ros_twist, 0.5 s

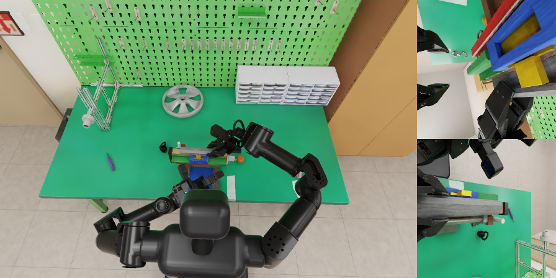R 482 -6 325, 3 69 -72, 100 -3 2, 37. L 381 -59 263, 58 -80 -17, -12 -29 95, 53. Camera -151 -29 1428, 54 2 -84, 4 -100 0

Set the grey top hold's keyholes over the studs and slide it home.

right_twist: {linear: {x: 0.000, y: 0.000, z: 0.000}, angular: {x: 0.01, y: 0.00, z: 0.00}}
right_gripper: {position: 0.053}
left_twist: {linear: {x: 0.011, y: 0.080, z: -0.027}, angular: {x: 0.17, y: 0.02, z: 0.11}}
left_gripper: {position: 0.054}
